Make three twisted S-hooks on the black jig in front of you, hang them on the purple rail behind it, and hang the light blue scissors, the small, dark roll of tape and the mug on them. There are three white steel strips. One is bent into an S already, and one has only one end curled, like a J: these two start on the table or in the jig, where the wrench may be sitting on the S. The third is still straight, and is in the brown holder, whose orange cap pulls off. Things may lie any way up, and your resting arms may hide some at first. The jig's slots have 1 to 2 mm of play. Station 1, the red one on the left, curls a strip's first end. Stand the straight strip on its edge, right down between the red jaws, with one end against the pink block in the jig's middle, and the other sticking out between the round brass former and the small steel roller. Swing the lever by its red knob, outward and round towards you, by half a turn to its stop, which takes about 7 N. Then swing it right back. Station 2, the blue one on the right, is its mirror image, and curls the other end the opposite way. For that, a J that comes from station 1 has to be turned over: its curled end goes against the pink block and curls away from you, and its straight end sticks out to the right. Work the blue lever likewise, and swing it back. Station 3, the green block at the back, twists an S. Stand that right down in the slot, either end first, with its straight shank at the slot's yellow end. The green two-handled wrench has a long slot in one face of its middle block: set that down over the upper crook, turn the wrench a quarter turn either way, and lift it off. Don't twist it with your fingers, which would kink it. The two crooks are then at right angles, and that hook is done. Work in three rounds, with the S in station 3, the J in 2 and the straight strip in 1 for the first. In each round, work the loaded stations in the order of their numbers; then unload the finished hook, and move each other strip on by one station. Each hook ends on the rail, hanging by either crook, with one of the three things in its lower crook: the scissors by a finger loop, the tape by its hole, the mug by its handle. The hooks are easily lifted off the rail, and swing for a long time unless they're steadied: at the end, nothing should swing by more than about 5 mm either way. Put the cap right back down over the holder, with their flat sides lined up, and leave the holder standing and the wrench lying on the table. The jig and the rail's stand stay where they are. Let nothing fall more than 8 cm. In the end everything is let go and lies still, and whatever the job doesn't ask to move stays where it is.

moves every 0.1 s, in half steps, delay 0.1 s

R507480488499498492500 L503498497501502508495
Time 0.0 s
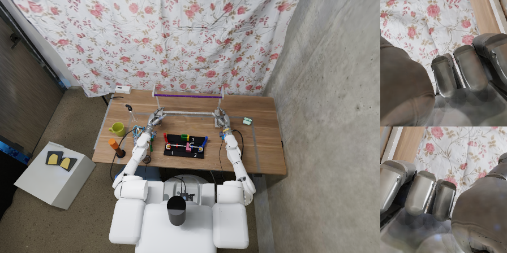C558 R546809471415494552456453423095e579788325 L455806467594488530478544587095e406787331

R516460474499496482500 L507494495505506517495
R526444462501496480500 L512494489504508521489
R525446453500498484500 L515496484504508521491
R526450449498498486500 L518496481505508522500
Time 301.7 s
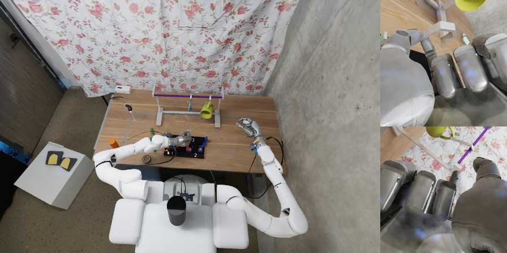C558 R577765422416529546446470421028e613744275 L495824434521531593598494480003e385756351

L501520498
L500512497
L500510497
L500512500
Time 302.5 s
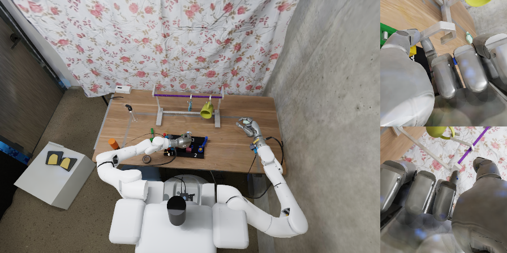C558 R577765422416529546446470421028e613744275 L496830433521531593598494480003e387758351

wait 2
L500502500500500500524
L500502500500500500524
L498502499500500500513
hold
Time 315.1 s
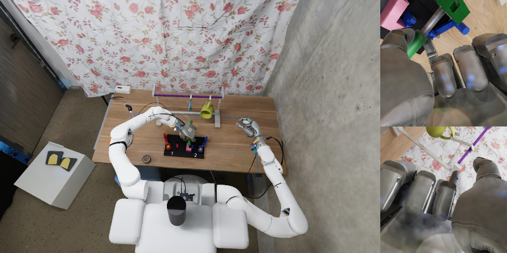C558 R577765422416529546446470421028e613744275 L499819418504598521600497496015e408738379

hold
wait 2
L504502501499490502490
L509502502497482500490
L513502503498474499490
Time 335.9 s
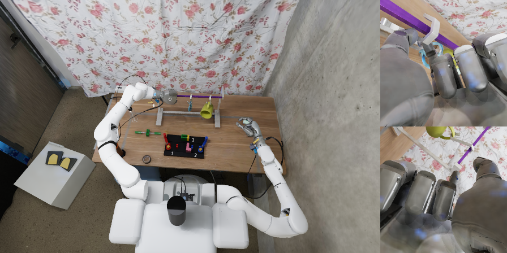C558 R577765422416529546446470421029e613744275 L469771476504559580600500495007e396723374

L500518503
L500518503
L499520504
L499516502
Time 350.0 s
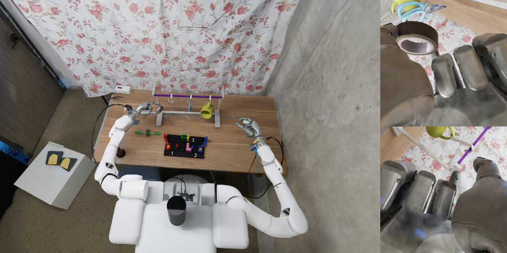C558 R577765422416529546446470421029e613744275 L445788462592539493496528596057e388769339

L512490558488484470490
L513502560486482466490
L511504550485482467490
L506504531491490480490
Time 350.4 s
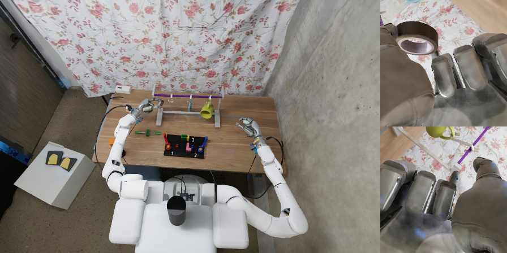C558 R577765422416529546446470421029e613744275 L447788473598519501492538592057e395773344

L502506522492490481490
L500508523490486477490
L502514517491490480490
L507510511496496489490
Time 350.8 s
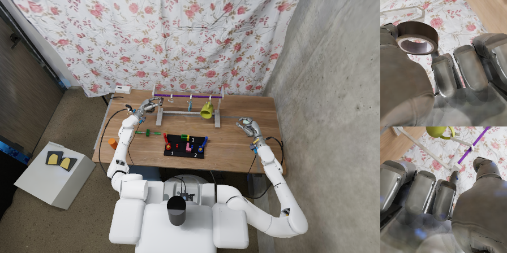C558 R577765422416529546446470421029e613744275 L448789478600504508491545589057e400776346

L510502510498498496490
L514492511
L515494510500498497490
L515494510
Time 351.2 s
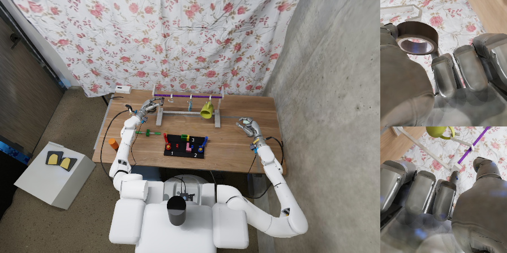C558 R577765422416529546446470421029e613744275 L449790480599501510491547588057e402777347

L515494510
L511494506
L505496504
hold
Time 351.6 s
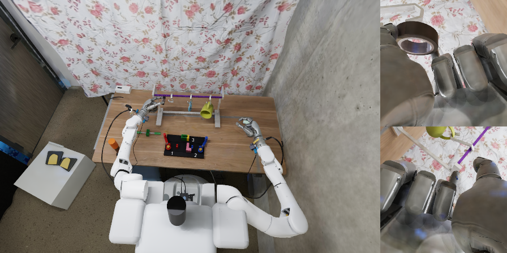C558 R577765422416529546446470421029e613744275 L451790481599500511491548587057e403777348

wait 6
L504500501503498497490
L510500500505498497490
L517502498
L521504499
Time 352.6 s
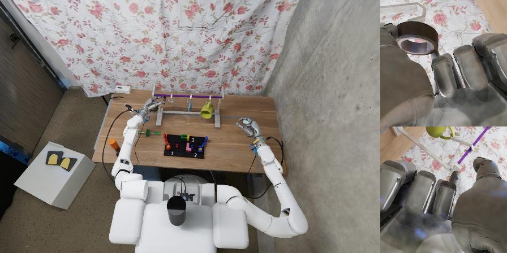C558 R577765422416529546446470421029e613744275 L453789482599498511490546588057e405777348

L524504499498502499490
L527502499
L524502499500502497490
L524502499498500496490
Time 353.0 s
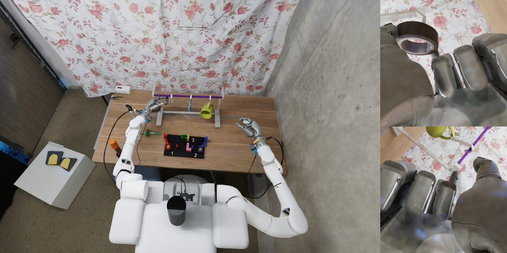C558 R577765422416529546446470421029e613744275 L457790481599498511491546588057e406778348

L524504499497500495490
L525504497497502495490
L522508495492504488490
L518508497486506479490
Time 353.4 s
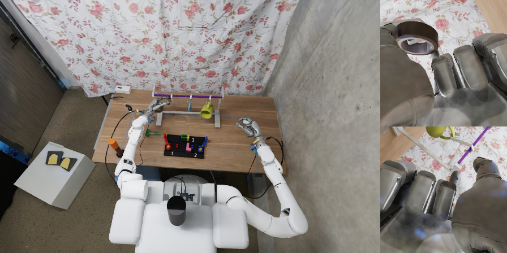C558 R577765422416529546446470421029e613744275 L462790481599494510494549587057e409779349

L513510500484504479490
L509512505482502481490
L509514505483502483490
L506514505484502487490
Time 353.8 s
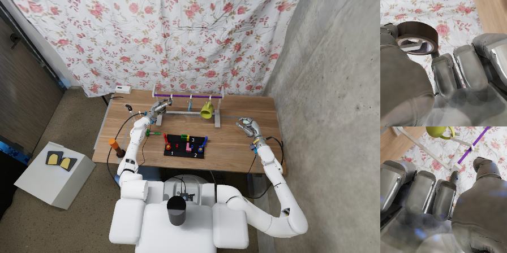C558 R577765422416529546446470421029e613744275 L465793481598481509504559581057e411780350

L503508503491502492490
L502506504492500494490
L503508503489500494490
L502506501493500497490
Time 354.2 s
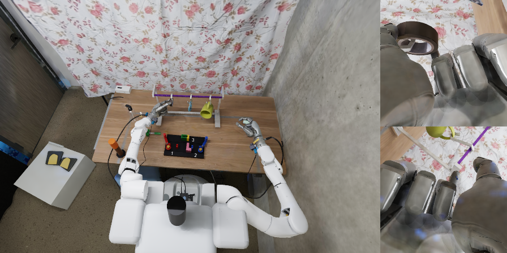C558 R577765422416529546446470421029e613744275 L466796482597477510508565575057e413779351

L498500499
L498500496
L498502493
L498508490
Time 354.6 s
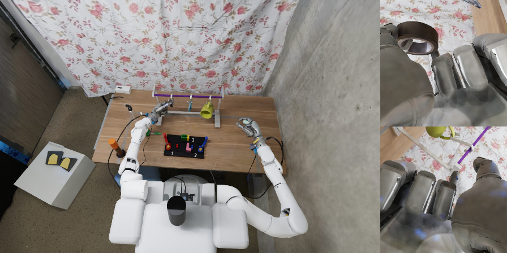C558 R577765422416529546446470421029e613744275 L466797482597476510509567574057e413780351

L497506495
L497502497
hold
hold
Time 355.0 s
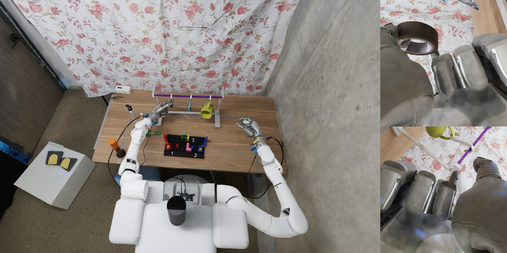C558 R577765422416529546446470421029e613744275 L466797481597476511509567574057e413780350

L496502499
L496502499
hold
hold
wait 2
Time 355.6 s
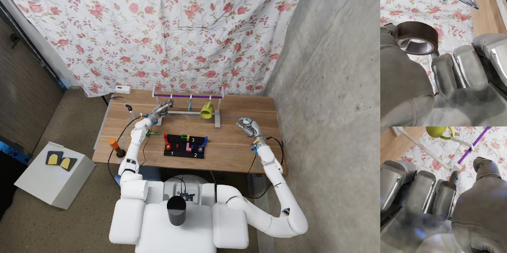C558 R577765422416529546446470421029e613744275 L466797481596476511508567574057e413780350

hold
L500500500500500500514
hold
hold
L500500500500500500492
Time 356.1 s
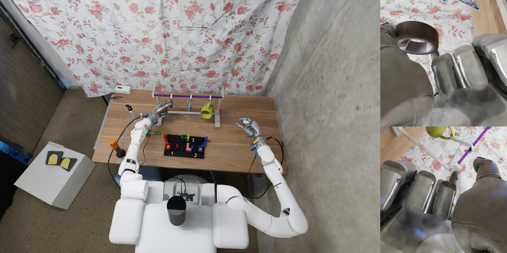C558 R577765422416529546446470421029e613744275 L466797481596476511508567574063e413780350

L500500500500500500490
hold
hold
hold
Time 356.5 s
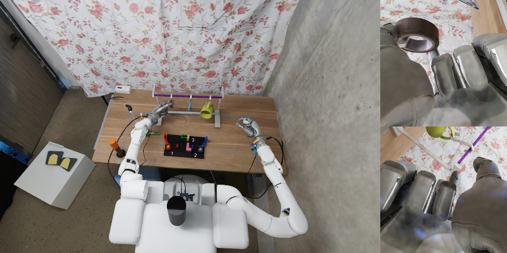C558 R577765422416529546446470421029e613744275 L466797481596476511508567574058e413780350

hold
L500500500500500500510
L500500500500500500510
hold
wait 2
